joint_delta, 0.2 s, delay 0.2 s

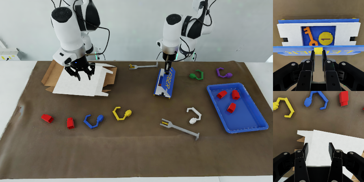R joints 1 -9 11 -116 1 108 8, 501 -288 232, 1 -1 -100, 9 -100 1, 49. L joints -13 -21 -26 -141 -3 123 75, 366 179 128, 5 9 -99, -96 30 -3, 16. Camera 1041 -46 876, -58 3 -82, 2 100 2

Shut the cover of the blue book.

R500500500500500500500499 L530657346611756383233484
